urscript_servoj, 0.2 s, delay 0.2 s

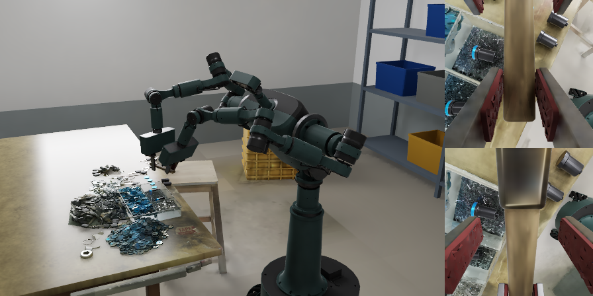R joints 75 125 51 61 51 82 62, 701 -183 114, -1 0 -100, -95 -30 0, 52. L joints -69 108 21 -60 -131 50 4, 681 -121 113, 15 -48 -86, -96 -29 0, 21. Base. Camera 1360 1426 817, -48 -81 -34, -86 51 0
servoj([1.3173, 2.1757, 0.8919, 1.0722, 0.8897, 1.4275, 1.0787]) # right
rq_move(101) # right
servoj([-1.1982, 1.8862, 0.3749, -1.0526, -2.2950, 0.8692, 0.0777]) # left
rq_move(193) # left
set_base([0.000, 0.000, 0.0000])

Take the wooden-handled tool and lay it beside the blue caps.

servoj([1.3384, 2.1359, 0.8722, 1.0353, 0.8731, 1.4805, 1.0569]) # right
rq_move(99) # right
servoj([-1.2037, 1.8707, 0.3760, -1.0923, -2.2938, 0.8592, 0.0692]) # left
rq_move(255) # left
set_base([0.000, 0.000, -0.0001])
